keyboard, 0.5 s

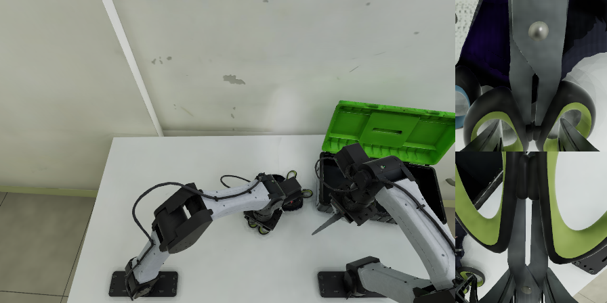R 296 750 257, -1 100 0, 56 0 -83, 20. L 82 896 282, -3 100 -1, 85 2 -52, 41. Camera 918, -2 85 53, 100 3 0

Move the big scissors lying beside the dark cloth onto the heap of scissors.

R> w1 x20 L> a1 f9 s1 x1
